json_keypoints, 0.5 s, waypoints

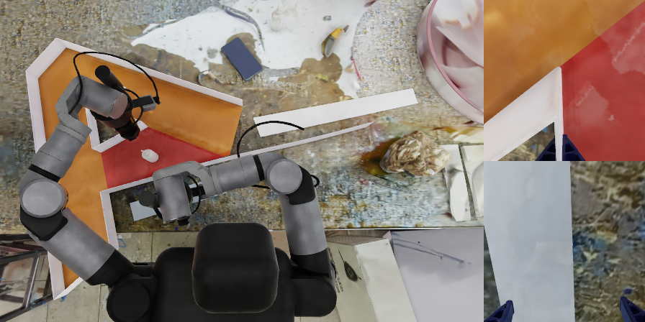R 210 138 39, 0 0 -100, -96 -28 0, 72. L 448 295 57, 1 -6 -100, -87 -48 2, 3. Camera 155 -15 1068, 18 -4 -98, -1 -100 4
{"right": {"points": [209.5, 137.6, 159.5, 253.7, 150.6, 39.5, 165.4, 124.9, 39.5]}, "left": {"points": [447.0, 303.0, 176.6, 438.1, 290.0, 57.1, 457.9, 301.0, 56.6]}}

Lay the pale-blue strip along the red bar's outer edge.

{"right": {"points": [190.6, 125.1, 164.5, 235.2, 138.5, 44.5, 146.2, 112.0, 44.4]}, "left": {"points": [447.0, 303.0, 176.6, 439.3, 290.5, 57.1, 456.8, 300.2, 56.6]}}
